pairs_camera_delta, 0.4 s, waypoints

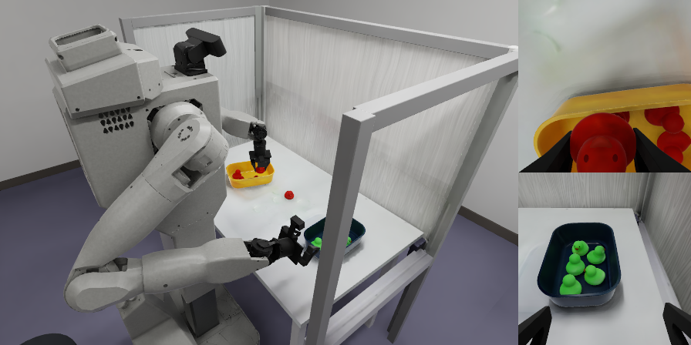R 161 232 1042, 77 -2 64, 58 44 -68, 89. L 5 -15 1535, 1 82 57, -99 8 -9, 45. Camera 966, 0 -83 -56

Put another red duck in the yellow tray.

R: position x=+0 y=+0 z=+0 rotation rx=+0.0 ry=+0.0 rz=+0.1 | L: position x=-45 y=-37 z=+95 rotation rx=+0.2 ry=-7.3 rz=-4.2 grip=-37
